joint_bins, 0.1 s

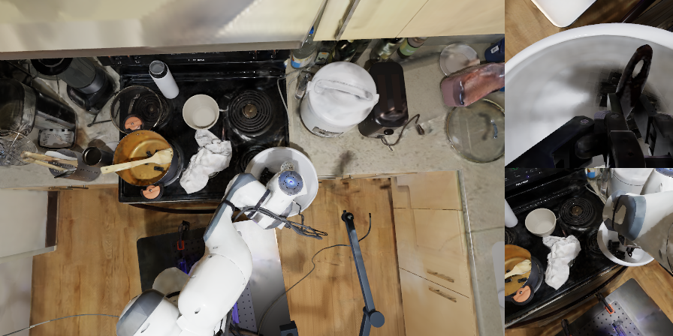R joints -52 -6 3 -145 2 133 -7, 275 -312 150, -6 12 -99, 70 71 4, 18. Camera 261 -240 1250, 12 -2 -99, -19 -98 0

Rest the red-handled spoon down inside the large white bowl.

128 130 128 127 128 131 128 1
